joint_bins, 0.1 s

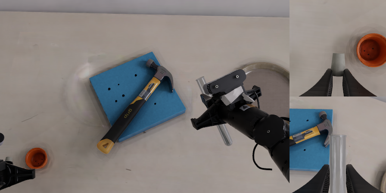R joints 4 92 -52 48 17 -58, 401 -169 155, 62 36 -69, 49 -87 -1, 19. L joints -6 79 -27 9 26 -15, 242 303 72, 33 7 -94, 6 -100 -5, 13. Camera 86 -24 886, 39 1 -92, 1 -100 0

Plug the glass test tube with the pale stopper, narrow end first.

128 128 128 128 128 128 20 120 125 130 138 120 134 20
